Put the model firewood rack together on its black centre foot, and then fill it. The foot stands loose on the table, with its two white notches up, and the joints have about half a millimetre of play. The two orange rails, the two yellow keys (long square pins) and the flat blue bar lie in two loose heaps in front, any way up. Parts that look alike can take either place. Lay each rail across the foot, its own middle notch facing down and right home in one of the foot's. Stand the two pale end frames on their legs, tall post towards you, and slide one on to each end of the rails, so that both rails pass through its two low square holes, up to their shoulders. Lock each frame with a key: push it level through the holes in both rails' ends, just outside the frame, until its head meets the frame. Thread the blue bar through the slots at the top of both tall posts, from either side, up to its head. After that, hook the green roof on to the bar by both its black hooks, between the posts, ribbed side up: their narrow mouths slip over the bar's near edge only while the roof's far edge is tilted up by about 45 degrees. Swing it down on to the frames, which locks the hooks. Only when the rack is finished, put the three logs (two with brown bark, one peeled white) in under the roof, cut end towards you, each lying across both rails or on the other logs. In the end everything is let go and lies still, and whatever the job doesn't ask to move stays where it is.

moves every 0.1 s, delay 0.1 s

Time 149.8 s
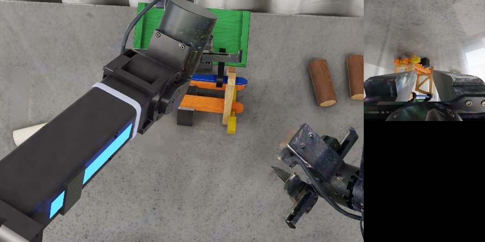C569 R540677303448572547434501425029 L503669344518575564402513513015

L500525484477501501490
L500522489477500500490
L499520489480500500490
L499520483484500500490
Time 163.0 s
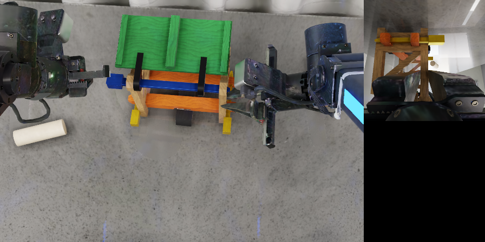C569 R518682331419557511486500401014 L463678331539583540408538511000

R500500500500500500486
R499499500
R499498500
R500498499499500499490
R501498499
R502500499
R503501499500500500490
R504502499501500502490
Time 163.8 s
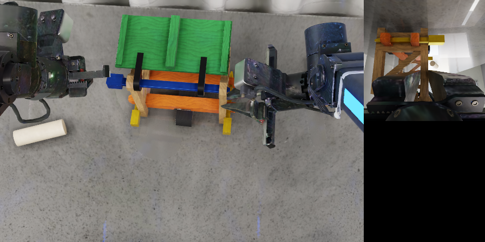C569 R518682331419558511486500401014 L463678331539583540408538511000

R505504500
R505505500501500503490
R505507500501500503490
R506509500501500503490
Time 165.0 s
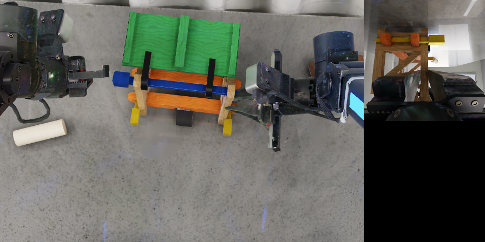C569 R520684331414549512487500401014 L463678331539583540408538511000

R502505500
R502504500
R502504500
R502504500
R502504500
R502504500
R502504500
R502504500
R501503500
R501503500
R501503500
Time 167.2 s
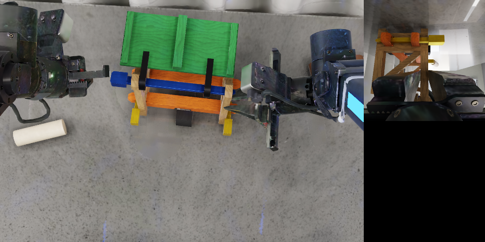C569 R519684331417554512486501401014 L463678331539583540408538511000

R495493500499500494490
R496493501499500496490
R498494501499500498490
R500494500
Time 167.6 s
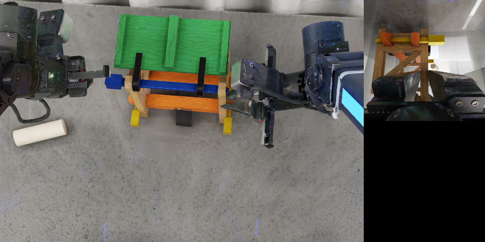C569 R518682331422561512486501401014 L463678331539583540408538511000

R502495500
R503495500
R504495500500500503490
R504495500
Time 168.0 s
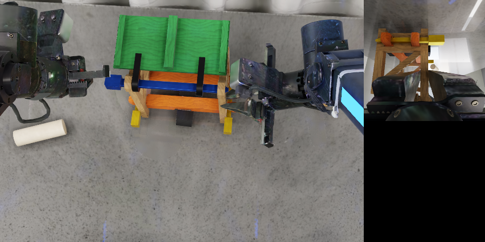C569 R518682331422562511486501401014 L463678331539583540408538511000

R503495500
R502495500
R502495500
R502495500
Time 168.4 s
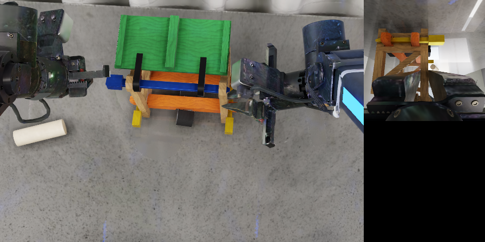C569 R518682331422562511486501401014 L463678331539583540408538511000

R502495500
R500495500
R498494500
R495489501501499505490
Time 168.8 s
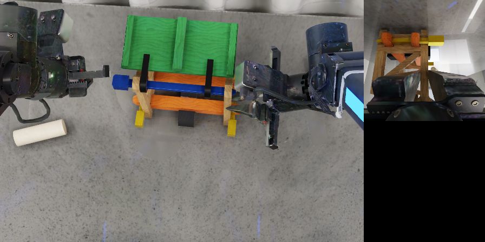C569 R520684331424564512485500401014 L463678331539583540408538511000

R494488501501499505490
R494488501501499505490
R494489501501499505490
R494489501502499505490
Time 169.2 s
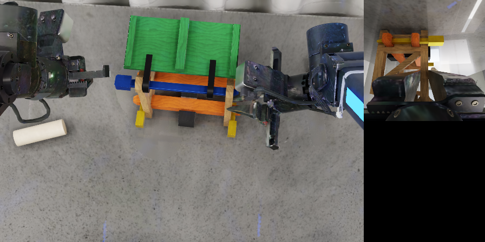C569 R520684331424564511485499401014 L463678331539583540408538511000

R494490501502499504490
R494493501502499504490
R494495500501499503490
R496497500
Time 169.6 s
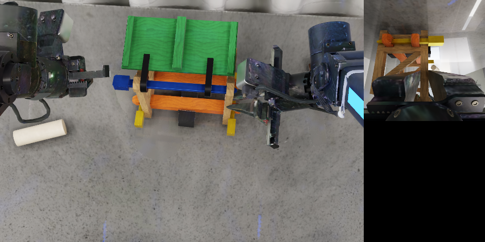C569 R520683331423562512484499401014 L463678331539583540408538511000

R497497500
R497497501
R498497501
R498498500
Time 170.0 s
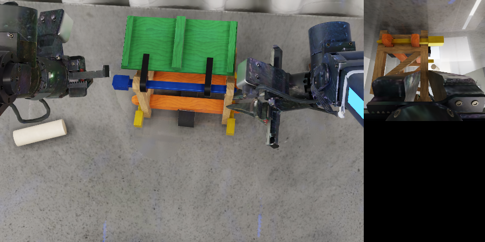C569 R520682331422561512484499401014 L463678331539583540408538511000

R499498500
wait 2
R499498501
R498498501501499499490
R498497501
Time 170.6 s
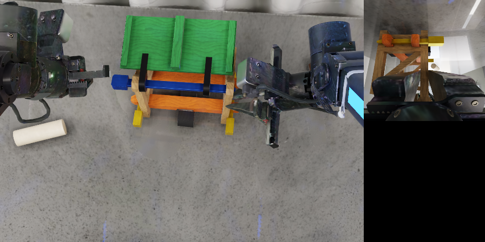C569 R520682331421561512485499401014 L463678331539583540408538511000

R499498501500500498490
R502499501
R504499500
R505501500
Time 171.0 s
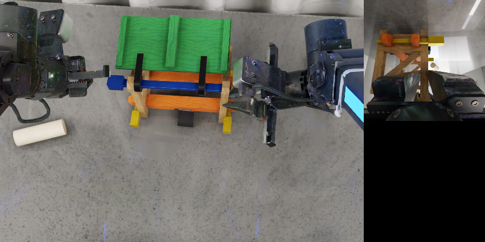C569 R518681331421561511486500401014 L463678331539583540408538511000

R505503500500500499490
R506504500500500500490
R506505500500500502490
R507507500
R507507499500501503490
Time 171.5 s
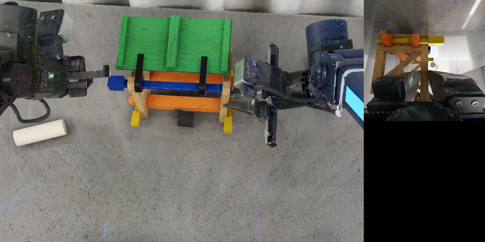C569 R519681331421560511486500401014 L463678331539583540408538511000

R506508499
R505508500500501503490
R505509500
R506510500
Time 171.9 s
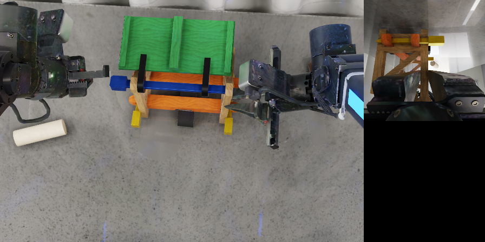C569 R519682331418556512486501401014 L463678331539583540408538511000

R505511500
R505511500
R506511500499501497490
R506511500499501497490
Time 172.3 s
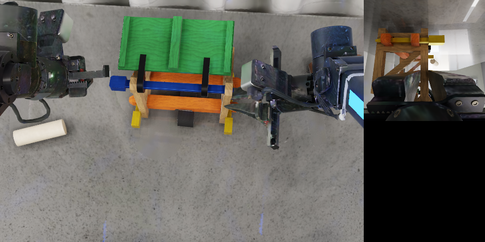C569 R519682331417554512486501401014 L463678331539583540408538511000

R506511500499501496490
R506511500499501496490
R506511500499501496490
R505511500499501496490
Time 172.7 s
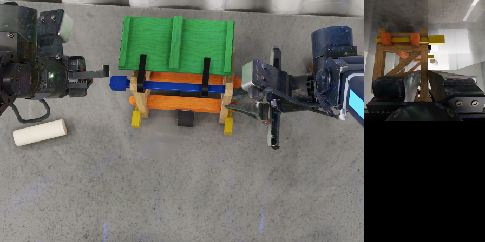C569 R519682331416553512487500401014 L463678331539583540408538511000

R505510500499501495490
R505509499499501495490
R505508499498501496490
R504508499498501496490
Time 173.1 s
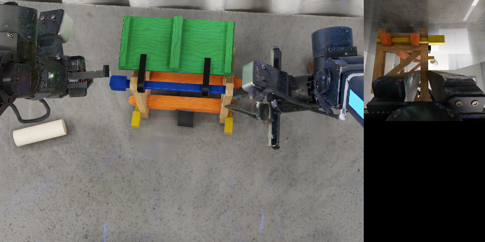C569 R519683331416553512487501401014 L463678331539583540408538511000

R504507500499502496490
R504506500499502496490
R504505500499501496490
R504505500499501497490
